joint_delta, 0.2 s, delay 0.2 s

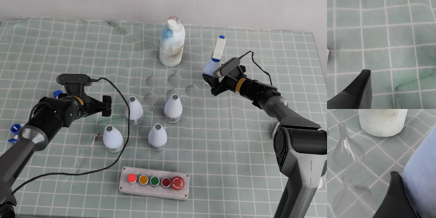R joints -3 124 -78 -80 -40 53, 535 -171 65, 66 61 -44, 67 -74 -1, 56. L joints -15 87 -56 -1 27 -9, 375 194 129, 55 -13 -82, -8 -99 10, 94. Camera -2 3 861, 44 -2 -90, 2 -100 3

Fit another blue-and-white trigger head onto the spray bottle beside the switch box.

R530553372493581589489 L586592390481642519501
